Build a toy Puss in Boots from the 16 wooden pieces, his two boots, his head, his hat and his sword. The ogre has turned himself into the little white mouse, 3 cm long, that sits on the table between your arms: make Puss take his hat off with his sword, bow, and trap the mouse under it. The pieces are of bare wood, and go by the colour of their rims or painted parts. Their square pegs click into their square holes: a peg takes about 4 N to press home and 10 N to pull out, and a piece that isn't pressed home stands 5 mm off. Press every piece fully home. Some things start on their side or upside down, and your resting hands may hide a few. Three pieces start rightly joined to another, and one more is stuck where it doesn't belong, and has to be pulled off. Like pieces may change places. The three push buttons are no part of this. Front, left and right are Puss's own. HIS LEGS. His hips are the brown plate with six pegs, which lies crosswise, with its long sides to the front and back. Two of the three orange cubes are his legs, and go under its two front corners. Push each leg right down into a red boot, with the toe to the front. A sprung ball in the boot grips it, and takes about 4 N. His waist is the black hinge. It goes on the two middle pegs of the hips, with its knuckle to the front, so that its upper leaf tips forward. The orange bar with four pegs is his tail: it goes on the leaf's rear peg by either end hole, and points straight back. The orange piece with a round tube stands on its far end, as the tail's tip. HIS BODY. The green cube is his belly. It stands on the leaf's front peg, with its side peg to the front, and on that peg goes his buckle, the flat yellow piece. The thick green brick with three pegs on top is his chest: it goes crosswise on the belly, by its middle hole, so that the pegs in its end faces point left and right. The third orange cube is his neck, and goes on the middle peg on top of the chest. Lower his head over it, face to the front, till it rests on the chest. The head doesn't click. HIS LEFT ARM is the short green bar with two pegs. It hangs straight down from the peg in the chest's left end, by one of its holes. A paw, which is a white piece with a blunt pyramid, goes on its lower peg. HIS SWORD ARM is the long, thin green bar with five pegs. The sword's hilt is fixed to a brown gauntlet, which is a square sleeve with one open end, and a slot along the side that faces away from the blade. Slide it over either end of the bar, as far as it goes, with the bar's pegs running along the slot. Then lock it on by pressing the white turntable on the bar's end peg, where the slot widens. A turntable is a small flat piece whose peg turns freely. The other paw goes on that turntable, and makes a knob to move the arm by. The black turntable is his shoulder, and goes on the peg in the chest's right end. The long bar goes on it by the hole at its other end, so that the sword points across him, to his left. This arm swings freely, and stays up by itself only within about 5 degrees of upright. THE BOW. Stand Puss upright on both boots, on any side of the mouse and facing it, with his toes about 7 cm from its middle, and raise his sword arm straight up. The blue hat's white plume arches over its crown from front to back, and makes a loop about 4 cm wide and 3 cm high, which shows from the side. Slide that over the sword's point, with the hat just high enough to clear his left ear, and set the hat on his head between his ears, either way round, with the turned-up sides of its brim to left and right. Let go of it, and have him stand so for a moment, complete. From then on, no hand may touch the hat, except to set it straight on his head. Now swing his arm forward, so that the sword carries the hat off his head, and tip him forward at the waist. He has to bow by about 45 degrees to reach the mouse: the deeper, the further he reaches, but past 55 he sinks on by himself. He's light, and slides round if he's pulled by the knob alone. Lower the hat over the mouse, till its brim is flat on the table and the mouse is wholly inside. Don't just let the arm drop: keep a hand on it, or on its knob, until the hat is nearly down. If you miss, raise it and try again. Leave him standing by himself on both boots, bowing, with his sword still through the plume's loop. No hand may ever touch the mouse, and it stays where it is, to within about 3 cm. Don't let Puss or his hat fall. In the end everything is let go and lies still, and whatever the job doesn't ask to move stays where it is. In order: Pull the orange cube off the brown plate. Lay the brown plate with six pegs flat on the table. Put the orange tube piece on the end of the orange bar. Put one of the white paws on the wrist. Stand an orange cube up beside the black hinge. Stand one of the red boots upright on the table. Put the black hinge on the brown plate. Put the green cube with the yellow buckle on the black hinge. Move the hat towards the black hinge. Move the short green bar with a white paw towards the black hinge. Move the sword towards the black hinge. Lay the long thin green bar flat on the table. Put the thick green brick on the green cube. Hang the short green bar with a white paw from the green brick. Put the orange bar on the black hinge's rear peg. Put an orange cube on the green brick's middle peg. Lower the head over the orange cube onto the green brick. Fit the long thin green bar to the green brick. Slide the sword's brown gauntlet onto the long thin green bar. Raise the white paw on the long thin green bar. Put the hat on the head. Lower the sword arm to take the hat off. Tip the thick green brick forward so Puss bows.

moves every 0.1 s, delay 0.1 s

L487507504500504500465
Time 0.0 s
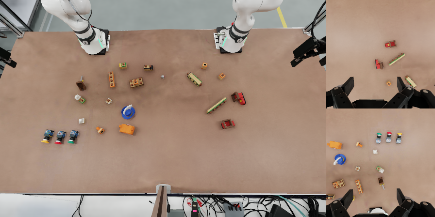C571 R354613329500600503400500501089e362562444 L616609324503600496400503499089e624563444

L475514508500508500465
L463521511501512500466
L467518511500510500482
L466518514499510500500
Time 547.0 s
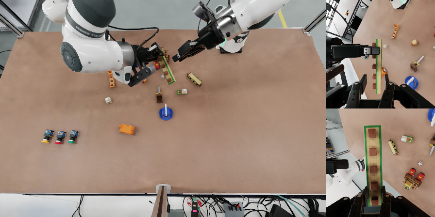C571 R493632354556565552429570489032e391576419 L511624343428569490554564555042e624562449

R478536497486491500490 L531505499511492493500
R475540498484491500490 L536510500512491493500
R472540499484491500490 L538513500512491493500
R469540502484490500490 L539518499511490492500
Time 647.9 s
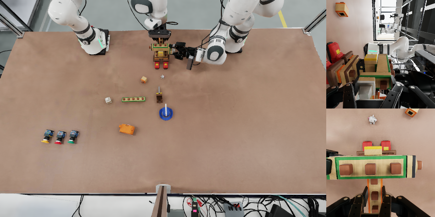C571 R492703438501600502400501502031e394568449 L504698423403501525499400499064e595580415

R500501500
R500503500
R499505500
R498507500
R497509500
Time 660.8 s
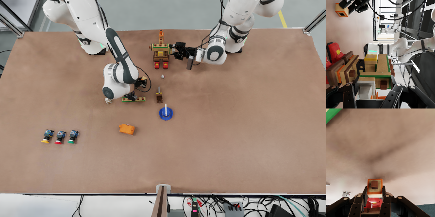C571 R462729384538569562413503550032e405589412 L504698423403501525499400499064e595580415

R500506501500500501469
R500506501
R499506501
R500506501
R500506501
R500500501
R500494501
R499470501
R499446501
R499447501
R495452502
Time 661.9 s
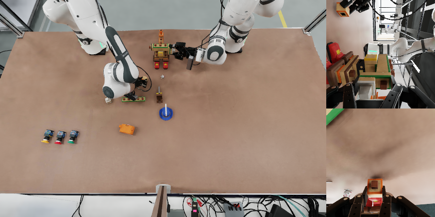C571 R464725384538569561413504550032e404587413 L504698423403501525499400499064e595580415

R491464504
R488476505502499502490
R487483505502499503490
R488485504502499503490
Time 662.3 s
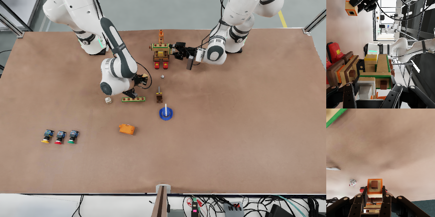C571 R464719384539570560413505550032e402583416 L504698423403501525499400499064e595580415

R492485503
R496487502
R498491501
R500496501
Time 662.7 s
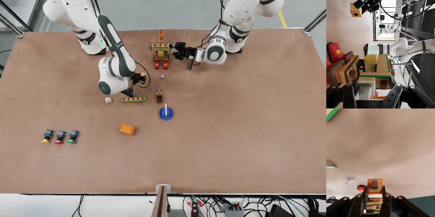C571 R462716384537569561413503550032e400582417 L504698423403501525499400499064e595580415

hold
R500503500
R500504499
R500503498
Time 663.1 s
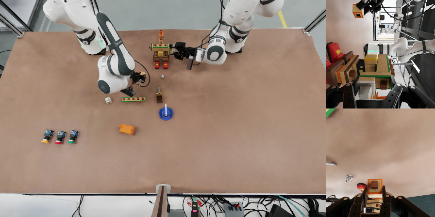C571 R461715385537569562413503550032e399581418 L504698423403501525499400499064e595580415

R501503498
R501503498
R501503498
R501503498
R501503498
R502495500495496495490
R504486501490492490490
R507479505486488485490
R508471510483487483490
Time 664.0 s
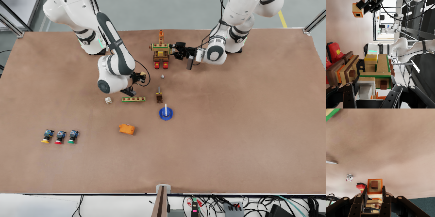C571 R462714384538571560411511544032e398579419 L504698423403501525499400499064e595580415

R509466516482487482490
R510464520481487481490
R511464523481487481490
R511465523481487481490
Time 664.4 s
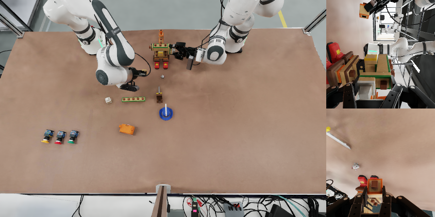C571 R465707387540574553408531526032e393574425 L504698423403501525499400499064e595580415

R512467523481488481490
R513468523481488482490
R513469523481488482490
R513469523481487483490
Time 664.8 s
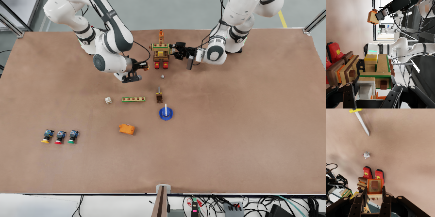C571 R469699393545577546413548505032e386568433 L504698423403501525499400499064e595580415

R513469523481487483490
R513470523480487483490
R513470523480487484490
R513470523480487484490
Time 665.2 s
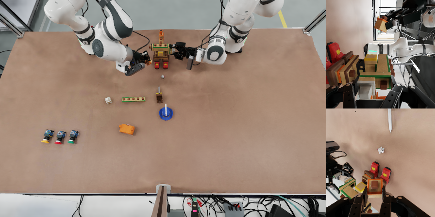C571 R473693398549578539421559482032e379565440 L504698423403501525499400499064e595580415

R512470523479486485490
R512471522479486485490
R511472522479486486490
R511472522479487486490
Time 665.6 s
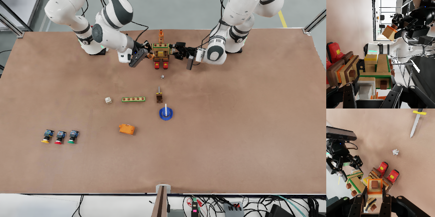C571 R478686404553579531434562457032e373563446 L504698423403501525499400499064e595580415

R511473521479487486490
R510473521478486487490
R510474521478486488490
R510474521478486488490
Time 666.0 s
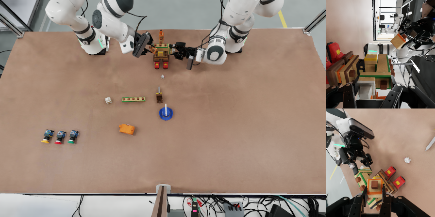C571 R482681409558578523449557436032e367562451 L504698423403501525499400499064e595580415

R509475520478486488490
R508476520478486489490
R507477519477486490490
R507478518477487490490
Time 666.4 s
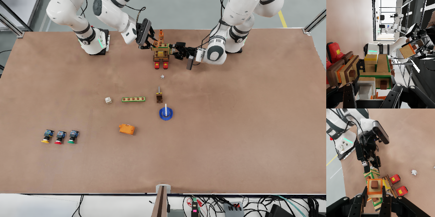C571 R486675415562577516465545418032e363561454 L504698423403501525499400499063e595580415

R507480517478487491490
R505482516480488492490
R503485512483491493490
R501487510485492494490
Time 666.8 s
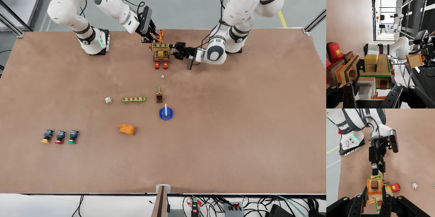C571 R490672419566575509479529406032e362561455 L504698423403501525499400499063e595580415

R500489508485492495490
R500489508485492495490
R499490507488494495490
R500493507485492495490
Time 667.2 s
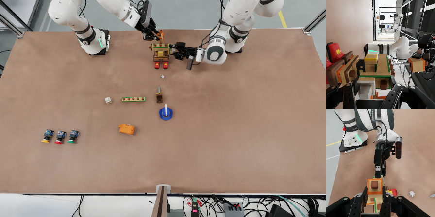C571 R491671421568574504488516402032e362561455 L504698423403501525499400499063e595580415

R501496506482490495490
R501495504485493496490
R503495502491496497490
R504495500495499498490
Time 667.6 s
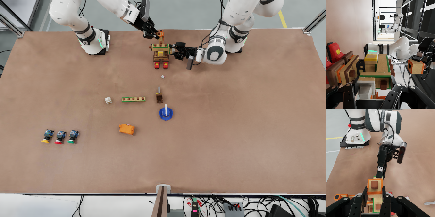C571 R490671423570572500497503400032e362561455 L504698423403501525499400499063e595580415

R504495499497500498490
R504495499
R504496499
R503497499
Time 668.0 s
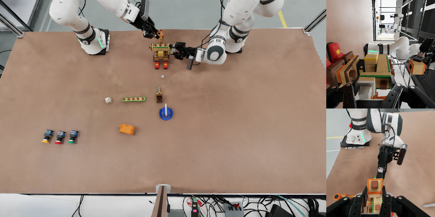C571 R490670423571571500498502400032e362561455 L504698423403501525499400499063e595580415

R502499499
R501500498
R501501498
R500502498
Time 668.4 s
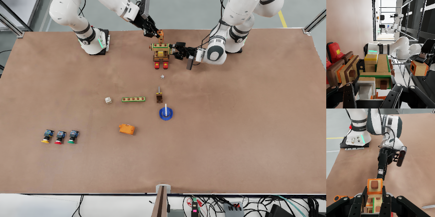C571 R491669424571570499498501400032e362561456 L504698423403501525499400499063e595580415

R500502498
R500501498
hold
hold
hold
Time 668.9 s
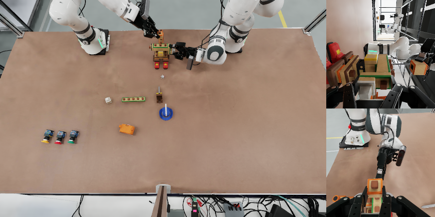C571 R491670423571570498497501400032e362561456 L504698423403501525499400499063e595580415

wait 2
R500509500
R499517500
R500522499
R502522498
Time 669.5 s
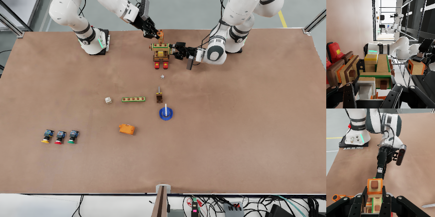C571 R490673423571570498497500400032e364561456 L504698423403501525499400499063e595580415

R504516499
R504512500
R504509501
R503508502
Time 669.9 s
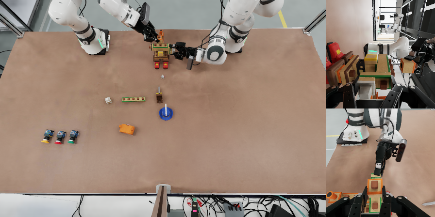C571 R490678422570571498497500400032e369562455 L504698423403501525499400499063e595580415

R503508502
R502507502
R502507501
R502506501
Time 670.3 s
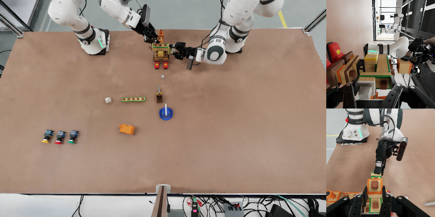C571 R490680423570571498497500400032e371562455 L504698423403501525499400499063e595580415

R503504501
R503502501
R503501501
R502500501
